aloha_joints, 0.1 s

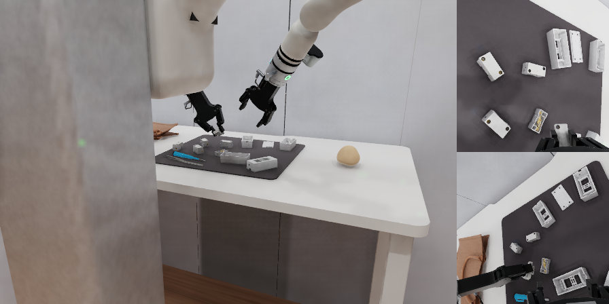R joints 31 67 26 118 21 -26 -70, 302 -81 147, 38 55 -74, -8 -78 -62, 61. L joints -32 -106 110 82 -57 -68 -43, 348 43 82, 15 -49 -86, 13 -85 51, 20. Camera -517 -386 295, 87 40 -28, 41 -91 0
[-0.566, -1.851, 1.922, 1.431, -0.986, -1.180, -0.749, 0.32, 0.548, 1.170, 0.449, 2.051, 0.365, -0.447, -1.214, 0.99]

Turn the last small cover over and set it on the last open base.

[-0.513, -1.852, 1.990, 1.475, -0.907, -1.108, -0.663, 0.13, 0.769, 1.187, 0.382, 2.067, 0.511, -0.635, -1.206, 1.00]
